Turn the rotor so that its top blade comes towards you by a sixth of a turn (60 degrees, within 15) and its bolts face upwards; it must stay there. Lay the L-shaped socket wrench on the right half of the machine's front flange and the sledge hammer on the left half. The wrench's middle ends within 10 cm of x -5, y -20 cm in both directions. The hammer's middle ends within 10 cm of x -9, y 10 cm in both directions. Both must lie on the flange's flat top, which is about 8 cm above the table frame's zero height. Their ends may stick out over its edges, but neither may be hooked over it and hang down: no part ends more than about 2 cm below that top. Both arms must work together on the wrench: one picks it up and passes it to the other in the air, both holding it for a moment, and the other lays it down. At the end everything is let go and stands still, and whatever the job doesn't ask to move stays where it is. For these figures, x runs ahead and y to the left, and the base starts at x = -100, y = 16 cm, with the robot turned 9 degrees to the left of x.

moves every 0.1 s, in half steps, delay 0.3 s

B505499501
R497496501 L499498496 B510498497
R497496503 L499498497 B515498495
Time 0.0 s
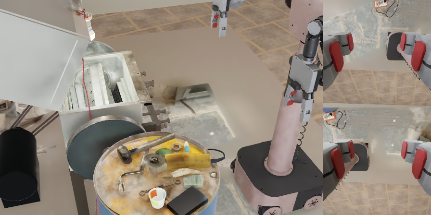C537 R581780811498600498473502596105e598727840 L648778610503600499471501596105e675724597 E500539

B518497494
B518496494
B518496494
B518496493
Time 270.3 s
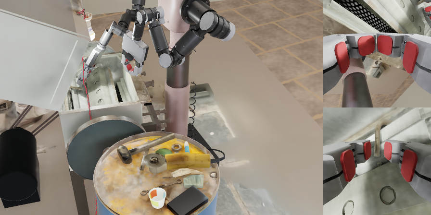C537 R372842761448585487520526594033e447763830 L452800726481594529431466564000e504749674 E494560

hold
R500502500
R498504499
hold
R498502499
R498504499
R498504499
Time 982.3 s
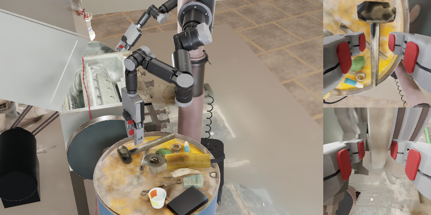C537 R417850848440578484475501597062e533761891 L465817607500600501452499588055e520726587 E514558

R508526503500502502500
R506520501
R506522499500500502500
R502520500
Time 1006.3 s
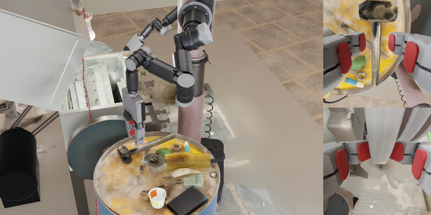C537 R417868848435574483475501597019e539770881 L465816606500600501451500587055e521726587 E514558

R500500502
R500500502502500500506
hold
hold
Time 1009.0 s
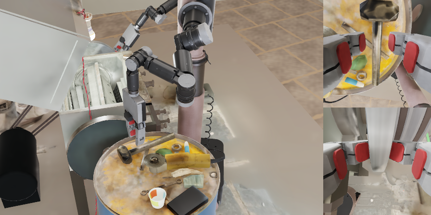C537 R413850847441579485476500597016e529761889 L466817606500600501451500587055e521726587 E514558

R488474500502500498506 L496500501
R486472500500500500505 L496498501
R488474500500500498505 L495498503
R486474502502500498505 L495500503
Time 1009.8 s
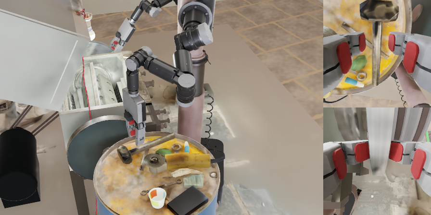C537 R409841846445583486476500597016e519755890 L466817606500600501451500587055e521726587 E514558

R480474497502500498505 L496500501
R480476497500500498505 L495498503
R480476497500500498505 L496498501
R478476497500500498506 L496500501
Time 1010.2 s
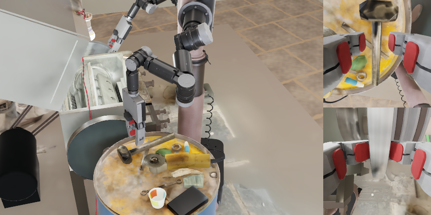C537 R406837845448584487476500597016e513752888 L466817606500600501451500587055e521726587 E514558

R478478497500500500505 L498500502
R478478497502500500500
R476480495502500498505
R477480493500500498506
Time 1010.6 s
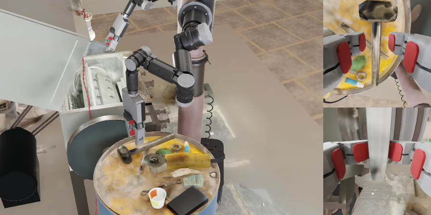C537 R402833844449585487476501597015e508748886 L465817606500600501451500587055e521726587 E514558

R476480495500498498505
R474480495
R476482495500500498500
R482488496
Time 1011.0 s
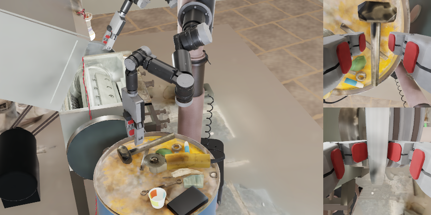C537 R398829844451586488476500597015e503745883 L465816606500600501452500588055e520726587 E514558

R483488494
R482488496
R484490496502500498500
R490494497
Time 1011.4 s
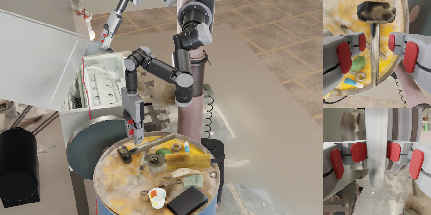C537 R394827843452587488476501597015e499741880 L464816607500600501452500588055e520726587 E514558

R489492495
R488492496
R488492496e487480494
R488494496500500498500e487478492
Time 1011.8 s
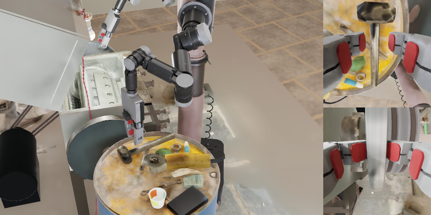C537 R392825842453587488476500597015e496739877 L464816607500600501452500588055e519726587 E514558

R488494498
R489494495
R490494497
R490494497
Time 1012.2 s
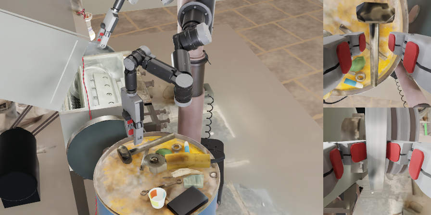C537 R390825842454588489476500597015e494736876 L464816607500600501452500588055e519726588 E514558

R492496497
R492496497
R492496497
R494496497500498498500
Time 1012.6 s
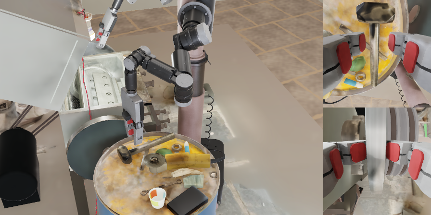C537 R388824842454588489476500597015e493735874 L464816607500600501452500588055e519726588 E514558

R494496497
R492496497
R494498497
R495496495
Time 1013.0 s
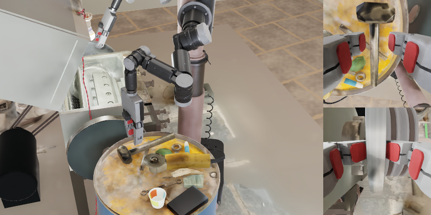C537 R387823841454588488476501597015e492734873 L464816607500600501452500588055e519726588 E514558

R494496497
R492496497
R492498497
R495496495
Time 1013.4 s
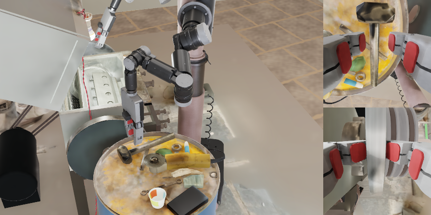C537 R386823841454588488476501597015e491733871 L464816607500600501452500588055e519726588 E514558

R495496495
R494498497
R496498498
hold
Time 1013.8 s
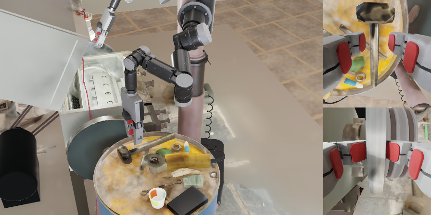C537 R385822841454588488476501597015e490732870 L464816607500600501452500588055e519726588 E514558

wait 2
R500496498500500498510
R502494498500500498510
R502490498500500500513
R502490500500500500517
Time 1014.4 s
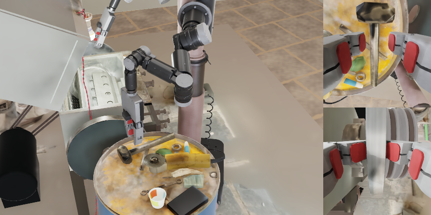C537 R385822841454588488476500597018e490731870 L464816607500600501452500588055e519726588 E514558

R502492500500500500519
R502492502502500500518
R502494500500500500516
R500498500500500500513
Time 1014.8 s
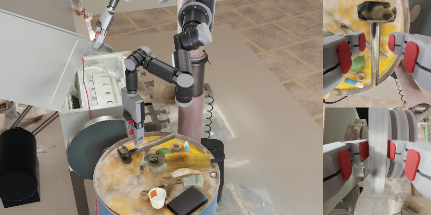C537 R385820840455588488475500597041e489731870 L465816606500600501452500588055e520726587 E514558

hold
hold
hold
hold
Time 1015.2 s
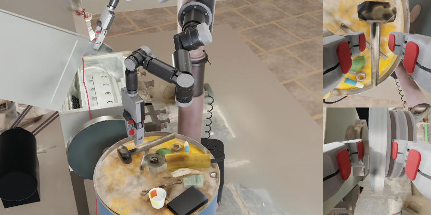C537 R385820840455588488475500597063e489731871 L465816606500600501452500588055e520726587 E514558

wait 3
R506502501
R514504502500500502500
R520506505
R525510509500500502500
R525510507499500504500
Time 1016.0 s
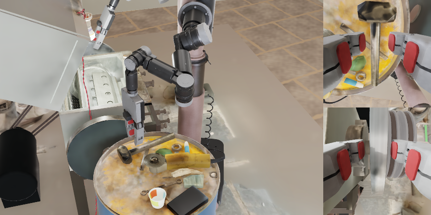C537 R385819840454588488475500597062e490731871 L465816606500600501452500588055e520726587 E514558

R521510507
R521510507500500502500
R523510507
R525514507500500502500
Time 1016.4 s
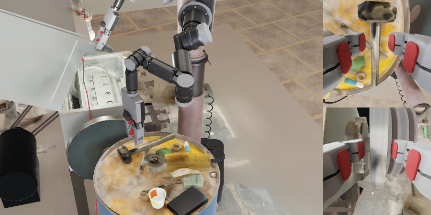C537 R391821841452587488476500597062e495737878 L465816606500600501452500588055e520726587 E514558

R519510507
R521512507500500502500
R523514507497500504500
R525516507
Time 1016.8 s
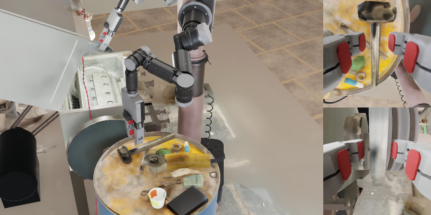C537 R395823842451586488476500597062e499740882 L465816606500600501452500588055e520726587 E514558

R519514507
R518514504500500502500e524524505
R520516505e529528506
R524518505500500502500
